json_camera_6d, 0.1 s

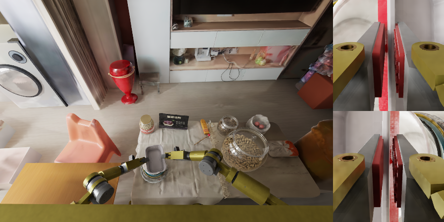R -13 278 879, -65 24 72, 75 31 58, 6. L -122 294 861, 48 7 88, 76 -53 -37, 6. Base. Camera 1022, 0 -66 -75
{"right": {"position": [-0.013, 0.278, 0.879], "rotation": [0.084, -0.920, 0.383, 0.755, 0.310, 0.578], "gripper": 0.006}, "left": {"position": [-0.122, 0.294, 0.861], "rotation": [-0.435, -0.847, 0.305, 0.764, -0.527, -0.373], "gripper": 0.006}, "base": [0.000, 0.000, 0.000]}

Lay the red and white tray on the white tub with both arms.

{"right": {"position": [-0.013, 0.277, 0.879], "rotation": [0.087, -0.921, 0.381, 0.754, 0.310, 0.579], "gripper": 0.000}, "left": {"position": [-0.122, 0.294, 0.861], "rotation": [-0.437, -0.846, 0.305, 0.762, -0.528, -0.374], "gripper": 0.000}, "base": [0.000, 0.003, 0.000]}
